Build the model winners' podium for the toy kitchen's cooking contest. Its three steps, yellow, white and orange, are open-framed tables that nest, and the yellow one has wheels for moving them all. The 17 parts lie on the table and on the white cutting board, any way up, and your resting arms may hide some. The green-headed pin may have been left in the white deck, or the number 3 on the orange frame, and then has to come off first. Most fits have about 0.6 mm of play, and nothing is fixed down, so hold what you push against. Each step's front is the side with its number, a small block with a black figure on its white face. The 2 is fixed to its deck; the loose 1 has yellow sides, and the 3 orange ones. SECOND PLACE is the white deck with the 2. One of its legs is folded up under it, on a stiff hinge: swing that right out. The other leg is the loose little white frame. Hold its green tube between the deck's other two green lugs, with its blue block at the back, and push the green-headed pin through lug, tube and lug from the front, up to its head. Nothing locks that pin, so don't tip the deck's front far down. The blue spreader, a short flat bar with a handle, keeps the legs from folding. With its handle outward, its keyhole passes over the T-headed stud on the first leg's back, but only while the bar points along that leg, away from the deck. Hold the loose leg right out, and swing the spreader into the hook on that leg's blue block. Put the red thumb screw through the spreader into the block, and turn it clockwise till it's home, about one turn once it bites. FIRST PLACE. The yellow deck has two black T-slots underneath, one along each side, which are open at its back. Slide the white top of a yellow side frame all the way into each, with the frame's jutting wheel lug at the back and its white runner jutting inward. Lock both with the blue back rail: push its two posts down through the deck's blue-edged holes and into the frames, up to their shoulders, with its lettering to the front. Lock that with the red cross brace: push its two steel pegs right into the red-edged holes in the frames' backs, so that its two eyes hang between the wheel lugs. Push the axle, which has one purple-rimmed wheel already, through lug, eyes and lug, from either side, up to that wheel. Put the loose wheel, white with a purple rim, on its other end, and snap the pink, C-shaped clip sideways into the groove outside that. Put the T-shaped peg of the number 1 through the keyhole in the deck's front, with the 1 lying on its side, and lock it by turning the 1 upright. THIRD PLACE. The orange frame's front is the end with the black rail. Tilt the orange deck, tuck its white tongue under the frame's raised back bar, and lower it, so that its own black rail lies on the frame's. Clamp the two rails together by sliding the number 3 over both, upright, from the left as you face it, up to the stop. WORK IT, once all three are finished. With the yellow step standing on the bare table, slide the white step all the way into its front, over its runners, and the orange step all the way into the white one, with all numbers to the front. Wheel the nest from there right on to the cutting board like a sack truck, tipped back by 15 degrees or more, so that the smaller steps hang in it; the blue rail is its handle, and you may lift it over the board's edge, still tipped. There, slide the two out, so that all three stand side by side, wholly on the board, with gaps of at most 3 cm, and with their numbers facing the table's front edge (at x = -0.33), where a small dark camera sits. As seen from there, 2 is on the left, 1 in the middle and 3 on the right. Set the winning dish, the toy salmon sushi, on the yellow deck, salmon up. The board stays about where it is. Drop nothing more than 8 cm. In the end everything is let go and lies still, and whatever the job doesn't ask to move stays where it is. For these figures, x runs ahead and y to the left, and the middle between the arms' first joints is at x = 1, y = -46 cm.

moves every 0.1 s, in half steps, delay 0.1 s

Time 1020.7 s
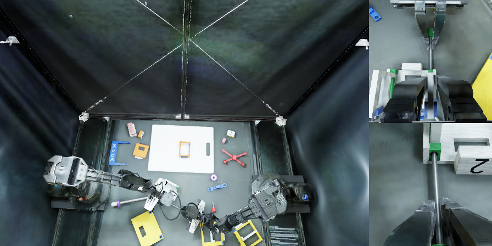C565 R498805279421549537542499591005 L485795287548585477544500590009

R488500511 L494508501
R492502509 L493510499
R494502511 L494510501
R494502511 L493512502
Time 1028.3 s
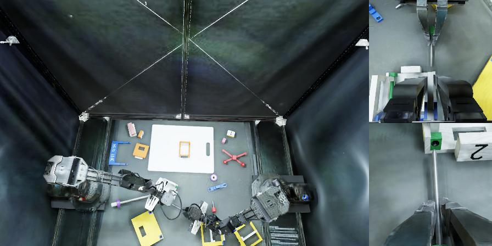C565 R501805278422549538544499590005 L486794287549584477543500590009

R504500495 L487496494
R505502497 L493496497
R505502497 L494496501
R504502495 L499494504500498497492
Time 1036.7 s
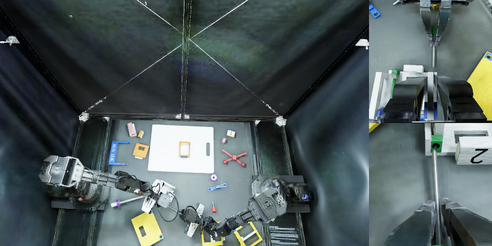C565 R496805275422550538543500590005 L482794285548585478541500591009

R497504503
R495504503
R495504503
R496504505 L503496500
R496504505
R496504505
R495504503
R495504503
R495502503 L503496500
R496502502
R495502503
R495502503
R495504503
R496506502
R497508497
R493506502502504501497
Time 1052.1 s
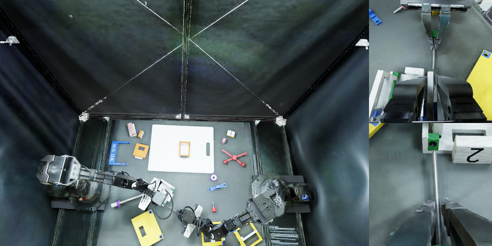C565 R494804275425550542549500587005 L480794286556578472545499589009

R493494499 L486502499494502495493
R493494499 L486504499494502495493
R494494501 L487502500494500495493
R493492499 L487502500493500497492
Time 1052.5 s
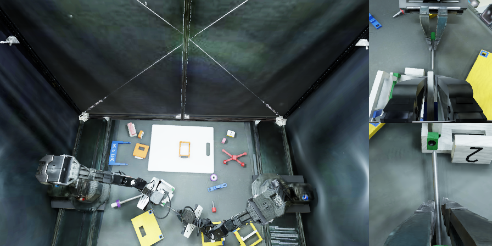C565 R494804275424550542549500587005 L480793286559575469548499588009

R497496500 L487504500494502498492
R497498503 L487506500494500498492
L486506499
L486508501496500499492
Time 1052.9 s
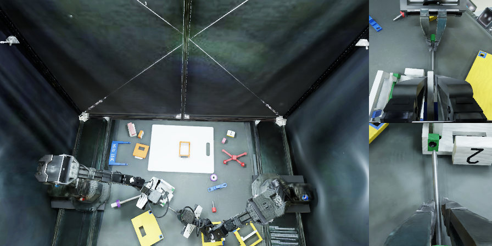C565 R494804275424550543549500587005 L479793286561572467548499587009

L487506500
L489506501
R502502501 L494506498
R502504501 L498504499
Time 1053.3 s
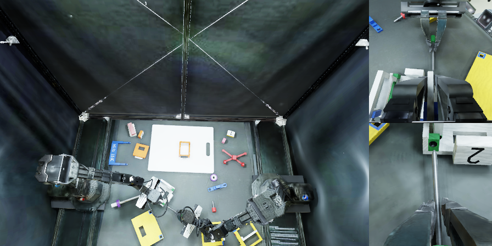C565 R493803275424549543549500587005 L479793286562571466549500587009

R502506501 L498506499
L498504499
R502506501 L497506497
R502506501 L497504497
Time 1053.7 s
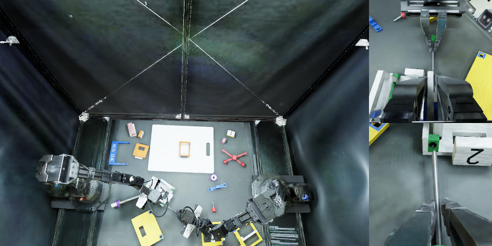C565 R493803275424549543549500587005 L479793286561571466548500587009

R502506501 L497504500
R502506501 L496504499
R502504501 L497504497
R502506501 L496504499
R502506501 L498504499
R502506501 L497506500
R502506501 L497504500
R502506501 L497504500
R502506501 L497504497
R503506503 L496506499
R502506501 L488512498
R502506501 L480520499
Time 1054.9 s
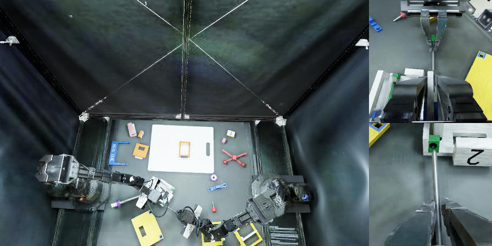C565 R493803275424549542549501587005 L479793286561571466549500587009

R502506501 L482518501
R502504501 L484516500
R503506503 L484516500497500503492
R502506501 L484516500
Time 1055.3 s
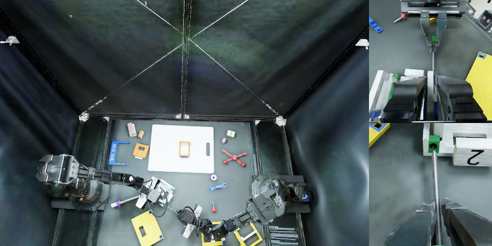C565 R493803275424549542549501587005 L479793286563570466548499587009

R503506500 L486516501497500500492
R502506501 L483518502
R502506501 L485518503
R503506503 L486518504
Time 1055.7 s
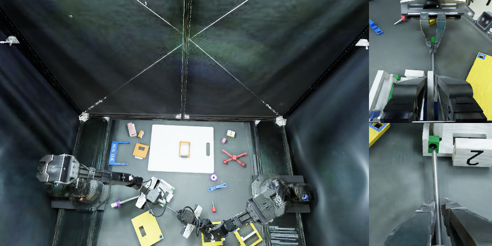C565 R493803275424549542549501587005 L479793286564568465549499587009

R503506503 L490512502497502503492
R502504501 L495506503499504502492
R502506501 L494506501
R503506503 L493508499500506503492
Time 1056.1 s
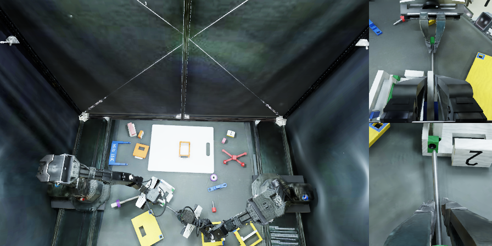C565 R493803275424549542549501587005 L479793286564568464550500587009

R502506501 L493508499500506503492
R502504501 L493504499499506502492
R502506501 L494504498499506502492
R502506501 L494506498499506502492
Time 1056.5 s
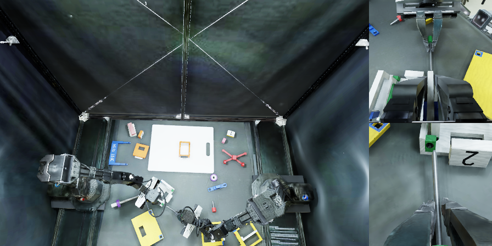C565 R493803275424549542549501587005 L479794285562568462553499585009

R503506503 L495504496499508502492
R502506501 L494504495499508502492
R502506501 L494504495499506502492
R502506501 L494506495499506502492
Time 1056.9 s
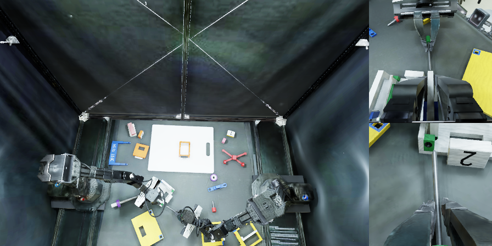C565 R493803275424549542549501587005 L478794285561568459556499583009

R503506503 L494504495
R503506503 L495504496
R502504501 L497502497
R502504501 L497502497
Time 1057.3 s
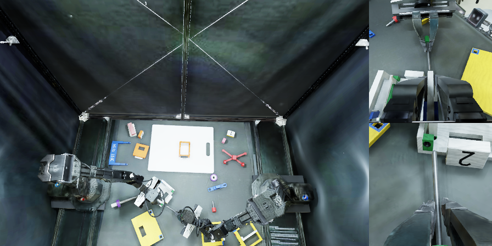C565 R493803275424549542549501587005 L478794285561568458557499582009

R502506501 L495502496
R503506500 L497502497
R502504501 L495504496
R503506503 L497502497
R503506503 L495504496
R503504500 L495504496
R503506503 L497502497
R502506501
R502506501 L495504496
R503506503 L497502497
R502506501 L497502497
R502504501 L497502497
R502506501 L497502497
R502506501 L490510497
R502506501 L484514497497500503492
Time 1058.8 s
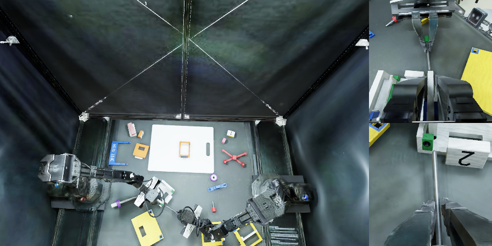C565 R493803275424549542549501587005 L478794285561568458557499582009

L483516499496500502492
L484514500496500499492
L483516502496500499492
L483516502494500501492
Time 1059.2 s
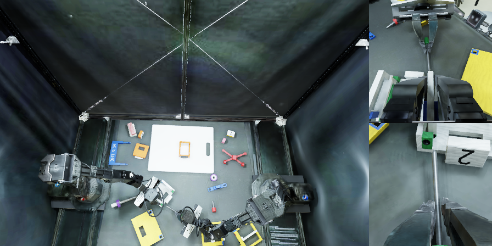C565 R493804275424549543549500587005 L478794285562566458557499582009

L485516503494498501492
L483518505
L483518505496498502492
L482518503
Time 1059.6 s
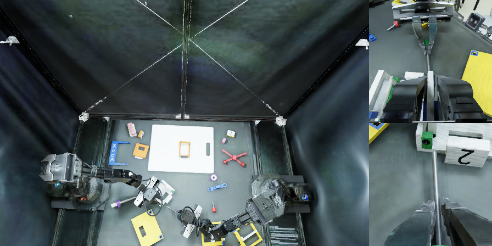C565 R493804275424549543549500587005 L478794285564563456558499582009

L482518503
L482518503499500507492
L482518501499502507492
L482516501499502507492
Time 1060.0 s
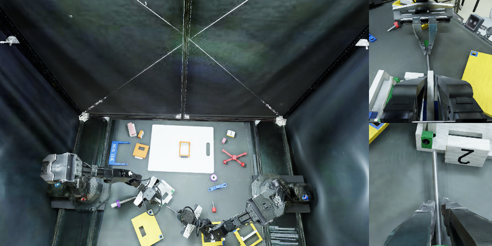C565 R493804275424549543549500587005 L478794285565562455558499582009

L480516499499502507492
L481516498501504506492
L480514496501504506492
L481510495500506503492
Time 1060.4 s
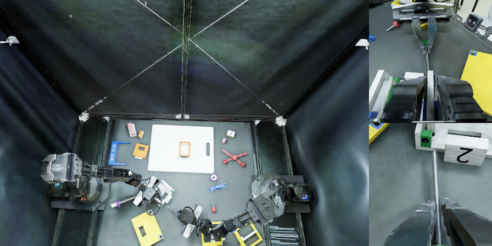C565 R493804275424549543549500587005 L477794285564562454558500581009

L488506496502506501492
L495500493500506500492
L494500495
L492502494
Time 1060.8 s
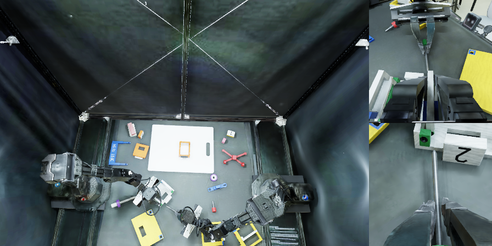C565 R493804275424549543549500587005 L477794285563562454560499580009

L492504494
L493504497
L493504497
L493508497500504503492
L491506495
L491506495
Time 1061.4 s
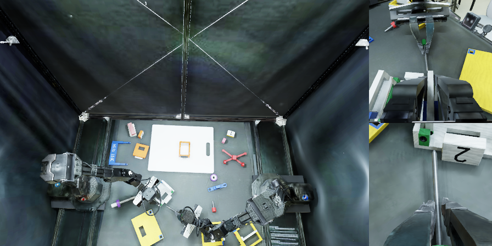C565 R494804275424549543549500587005 L477794285563562453560499580009

L493506497
L494506495
L494506495
L493506497
L493506497
L493506497
L494506495
L493506497
L493506497
L494506495
L494506495
L492506494
L491508495
L493506497
L493506497
L485514496497500503492
L481520495
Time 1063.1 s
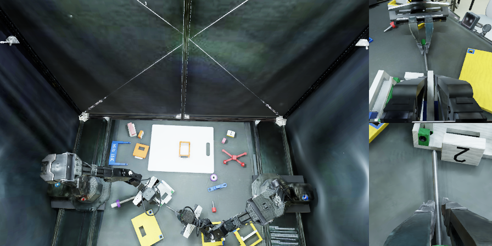C565 R494804275424549543549500587005 L477794284563562453561499579009

L480520496
L481520498497502503492
L482522501495500503492
L482524501
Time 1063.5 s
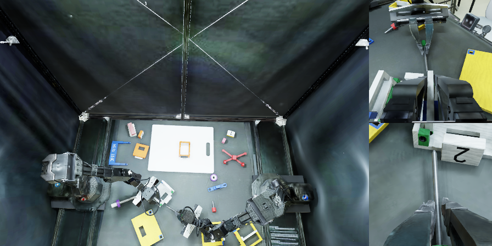C565 R494804275424549543549500587005 L477794284564560452561498579009

L482526501497500503492
L482528501497500503492
L480530502
L481532505496500505492
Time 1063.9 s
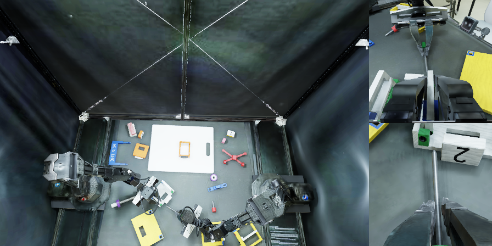C565 R494804275424549543549500587005 L477794284566557451561498579009

L479532504
L479534504498500506492
L478534505501500508492
L478534505501498508492
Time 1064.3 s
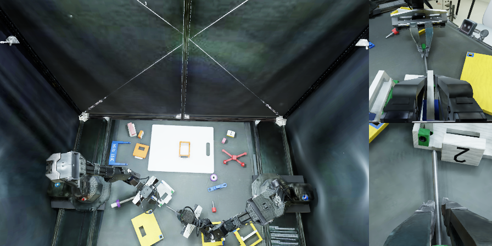C565 R494804275424549543549500587005 L477794284567554449561498579009

L478532505502498510492
L479532504502498510492
L485524503504500508492
L493516502504500508493
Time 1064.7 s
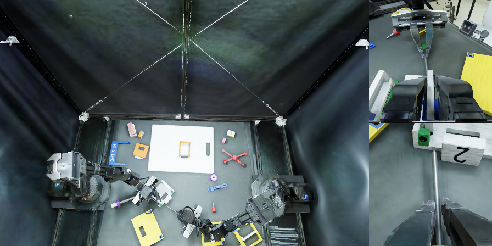C565 R494804275424549543549500587005 L477794284568553449561498579009

L493512499504502508493
L493510499505502507493
L492508501
L493506499
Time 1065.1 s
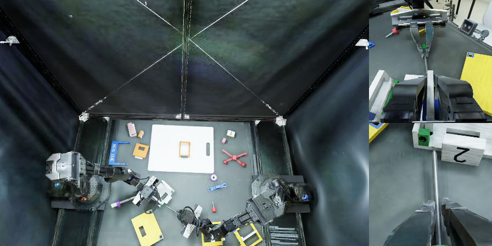C565 R494804275424549543549500587005 L477794284567555450561498579009

L490508500
L492508501
L493508502
L493510505500500503493
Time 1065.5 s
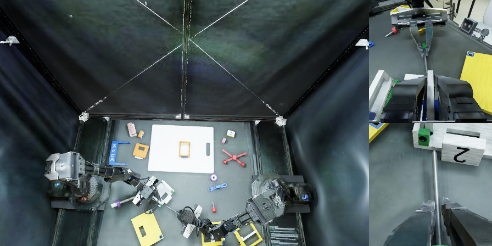C565 R494804275424549543549500587005 L477794284566555450561498579009

L492510504
L492510504
L492510504
L493510502
L492510504
L493510502
L492510504
L492510504
L492510504
L495510503
L492510504
L493510502
L493508502
L493508502
L493508502
L493510502
L493510502
L493510502
L493510502
L492510504
L493508502
R508496499504494501497 L493510502
R517492495509488505497 L492510504
R520472475512470517497 L493510502
R518450445514454527497 L493510502
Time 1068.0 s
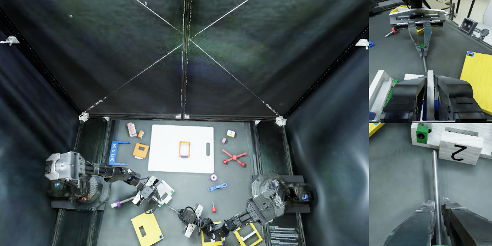C565 R495804275421547541545498589005 L477794284566555450561498579009

R524440419513440531497 L495508503
R532442410510432532497 L492508504
R523460452505450525497 L493510502
R513476497503470518497 L493510502
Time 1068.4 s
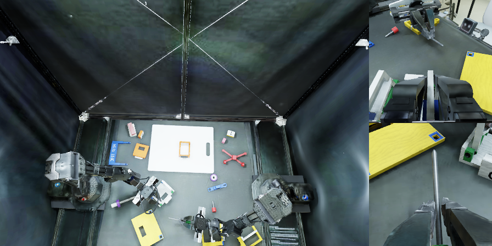C565 R499795263406530514514498599005 L477794284566555450561498579009

R484492564503498513497 L493510502
R464500615501520508497 L493510502
R464512640499530504497 L492508504
R470522638499532502497 L492508504
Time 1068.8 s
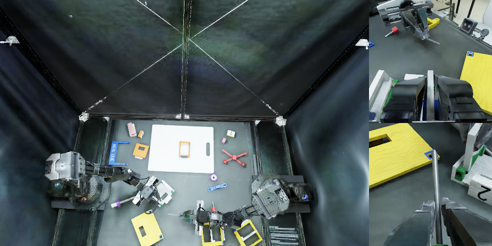C565 R497793273403523512512498599005 L477794284566555450561498579009

R481516606500526500497 L493510502
R488512575502518501497 L493510502
R494508539500510500497 L493510502
R495504516 L493508502
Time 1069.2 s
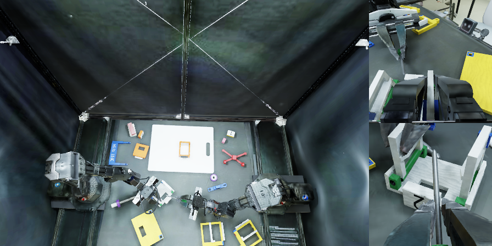C565 R494796290406523525525497597005 L477794284566555450561498579009

R497502503 L493508502
R498502496499500502497 L492508504
R497500495 L493510502
L493510502
L492510504
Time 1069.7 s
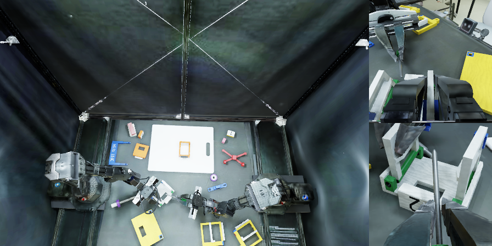C565 R494796291406522526526498597005 L477794284566555450561498579009

L493508502
L495508503
L493510502
L493508502
L493508502
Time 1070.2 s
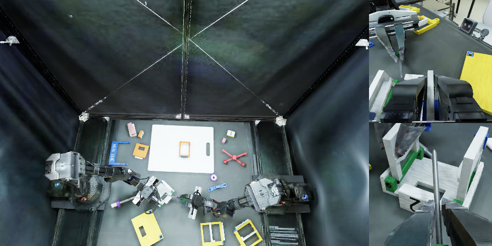C565 R493796291406522526526498597005 L477794284566555450561498579009

L493510502
L493510502
L493510502
L493510502
L493510502
L493508502
L492508504
L493510502
L486514501501498506518
L482516501499498507518
L494504501500500500514
L507488501499502494500
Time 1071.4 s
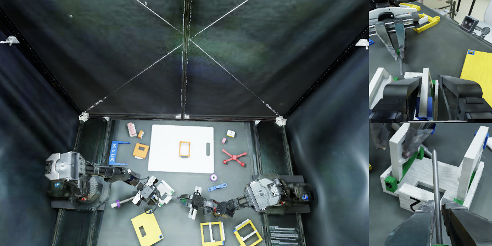C565 R493796291406522526526498597005 L477795285566556450561498579024

L500494500498500499500
L490500497
L484490500497500500500
L480482502497502500500
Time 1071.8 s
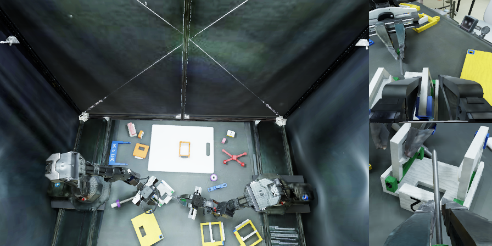C565 R493796290406522526526498597005 L476795285566556450561498579025

L487446494493508499511
L495414483490516497511
L498384465490526500506
L492368452492532507500
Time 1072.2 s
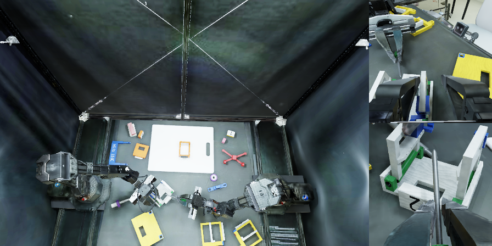C565 R493796290406522526526498597005 L473787284562556444565504576035

L476370463505528517500
L465376477517522524500
L465416505528508525500
L470452527535498526500
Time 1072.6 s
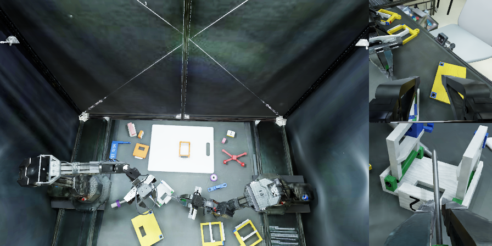C565 R493796290406522526526498597005 L469767279546565439571514569036

L479526542540490527500
L485584547541488526500
L492614542538490520500
L490624538536492516500
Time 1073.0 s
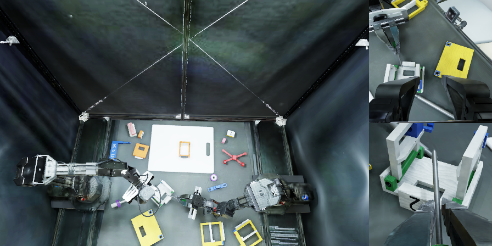C565 R493796290406522526526498597005 L465773287537584460564509577036

L491598526527494511500
L493570518521498506500
L495536506510502503500
L496516499
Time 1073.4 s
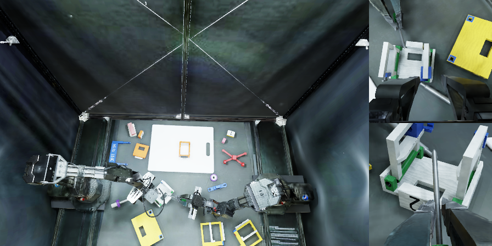C565 R493796290406522526526498597005 L464789293532591475560501580036

L503500497500500500500
L511490499500498497500
L511490499
L510490498
